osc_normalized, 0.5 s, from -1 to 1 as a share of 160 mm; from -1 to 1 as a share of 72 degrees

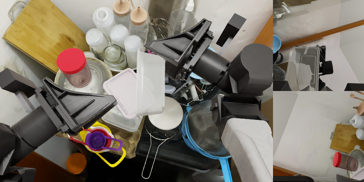R 413 50 387, 34 94 10, 33 -2 -94, 74. L 273 93 396, 80 -58 17, -30 -14 94, 34. Camera 125 -6 729, 48 15 -86, 28 -96 -1

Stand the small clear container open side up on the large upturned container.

[-0.005, -0.001, -0.004, 0.000, 0.002, 0.001, -0.90, 0.000, 0.000, 0.000, 0.000, 0.000, 0.000, 0.09]
